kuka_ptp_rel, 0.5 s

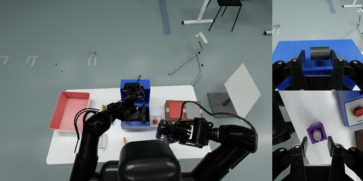R joints 130 -44 -40 129 -72 40 4, 223 -160 184, 6 17 -98, 95 -32 0, 43. L joints -118 -7 46 -64 3 6 29, 578 5 263, 82 -11 -56, -10 -99 4, 54. Camera 32 2 1157, 49 -1 -87, -3 -100 -1

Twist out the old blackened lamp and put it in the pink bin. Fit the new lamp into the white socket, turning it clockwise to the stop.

R: GRIP(43.8)
L: PTP_REL {A1 -8.43, A2 15.48, A3 1.86, A4 -20.86, A5 14.90, A6 -7.22, A7 -14.28}
L: GRIP(47.3)
